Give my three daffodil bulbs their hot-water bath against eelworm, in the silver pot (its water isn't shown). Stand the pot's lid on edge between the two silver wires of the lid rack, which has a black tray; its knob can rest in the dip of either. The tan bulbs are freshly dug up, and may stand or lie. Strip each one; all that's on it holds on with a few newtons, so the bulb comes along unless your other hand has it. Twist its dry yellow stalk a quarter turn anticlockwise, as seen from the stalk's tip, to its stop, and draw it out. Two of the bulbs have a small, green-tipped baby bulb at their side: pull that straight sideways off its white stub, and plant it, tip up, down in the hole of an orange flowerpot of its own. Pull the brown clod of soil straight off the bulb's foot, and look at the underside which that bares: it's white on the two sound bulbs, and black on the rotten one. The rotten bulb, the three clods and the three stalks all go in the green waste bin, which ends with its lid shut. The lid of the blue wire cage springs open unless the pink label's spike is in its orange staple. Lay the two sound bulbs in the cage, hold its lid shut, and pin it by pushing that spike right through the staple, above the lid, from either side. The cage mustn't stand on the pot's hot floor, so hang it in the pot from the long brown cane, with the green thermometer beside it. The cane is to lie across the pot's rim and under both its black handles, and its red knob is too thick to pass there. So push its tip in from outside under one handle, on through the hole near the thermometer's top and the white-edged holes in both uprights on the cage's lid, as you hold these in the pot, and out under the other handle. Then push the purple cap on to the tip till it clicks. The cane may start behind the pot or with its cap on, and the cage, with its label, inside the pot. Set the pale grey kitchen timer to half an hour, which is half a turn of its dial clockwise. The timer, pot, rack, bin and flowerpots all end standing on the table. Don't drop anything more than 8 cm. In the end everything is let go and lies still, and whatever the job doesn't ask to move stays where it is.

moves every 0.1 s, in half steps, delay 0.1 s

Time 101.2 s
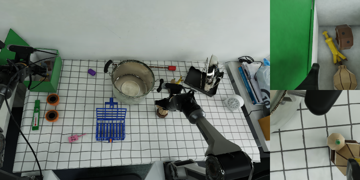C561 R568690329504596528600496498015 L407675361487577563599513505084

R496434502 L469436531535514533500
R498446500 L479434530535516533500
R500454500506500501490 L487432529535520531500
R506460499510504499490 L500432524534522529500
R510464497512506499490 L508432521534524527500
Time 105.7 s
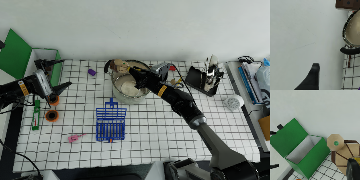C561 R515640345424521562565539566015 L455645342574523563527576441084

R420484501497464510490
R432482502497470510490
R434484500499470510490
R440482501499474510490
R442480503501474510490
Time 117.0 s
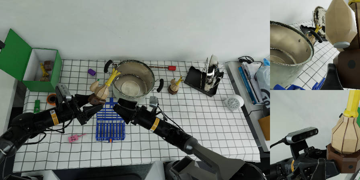C561 R503645310409492541523573565075 L487651313587519545548457424054

R447492531494504501500
R441496537492504499500
R440500541492504497500
R445502535492504497500
R451504530492504497500
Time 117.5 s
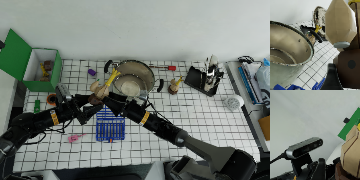C561 R492642315410490542521575563075 L487651313587519545548457424054

R464506523494504497500
R474508518494502495500
R483510513
R489510507
R492512505
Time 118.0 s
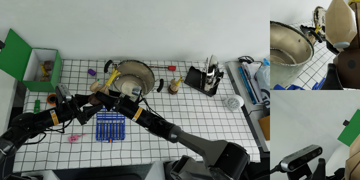C561 R487641318411491544522576561075 L487651313587519545548457424054

R492512505
R492512505498500498460
R492510503498500498460
R496508504498500498460
R496500498500498500460
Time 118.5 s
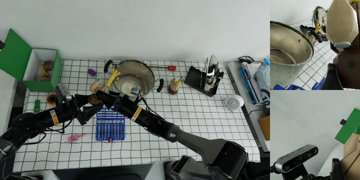C561 R487643319411492545523577560047 L487651313587519544548457424054

R496500498500498500460
R498500500500500500460
R498500498 L498506496
L499512492
L497524486498500498490
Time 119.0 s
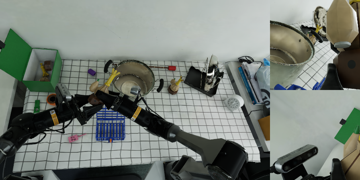C561 R487643319411493545524577559046 L486652313587520545549457424054

R498496498 L496532482496498496490
R502492500 L494538475
R504486502 L492542473494500499490
R506482503504500504490 L494540475494502501490
R507480507503502506490 L492540475494502503490
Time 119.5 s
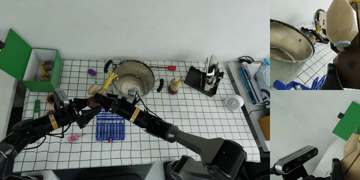C561 R485646317410496543525577559046 L485655311587515547548454426054

R507480509501502506490 L490542475495502506490
R507480509501504508490 L490544475495502508490
R502482502501500506490 L490536477495502508490
R498500496 L493518483
R498518496497498494490 L493512485
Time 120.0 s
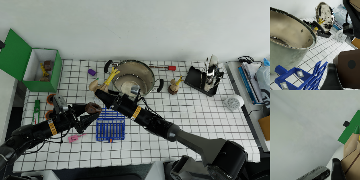C561 R486640319411490544521577561046 L483661308586519547550452427054

R498520496497500494490 L494510481
R498518496499500494490 L496508482
R498518496499500494490 L497504484
R498514498 L499500488
R498508498 L501500490
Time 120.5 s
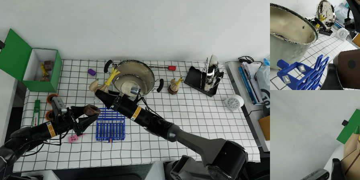C561 R486642319411491544522577560046 L482663307586519547550452428054

R498504498 L501500490
L501500490
L501500492
L501500494
hold
